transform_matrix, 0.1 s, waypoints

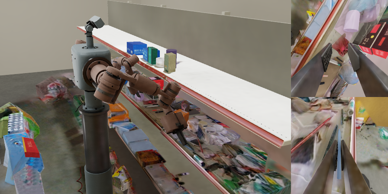R 444 -329 15, 13 -76 -64, -99 -17 0, 5. L 428 348 95, 44 37 -82, 63 52 58, 35. Camera -335 -1656 852, 35 87 -34, 93 -37 0
right matrix: 0.107 -0.986 0.129 0.444 -0.632 -0.168 -0.757 -0.329 0.768 -0.001 -0.641 0.015; gripper: 0.005
left matrix: -0.641 0.629 0.440 0.428 0.767 0.523 0.371 0.348 0.003 0.575 -0.818 0.095; gripper: 0.035

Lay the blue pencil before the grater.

right matrix: 0.110 -0.984 0.138 0.444 -0.630 -0.176 -0.757 -0.328 0.769 -0.004 -0.639 0.024; gripper: 0.000
left matrix: -0.639 0.630 0.441 0.428 0.769 0.522 0.369 0.348 0.002 0.575 -0.818 0.095
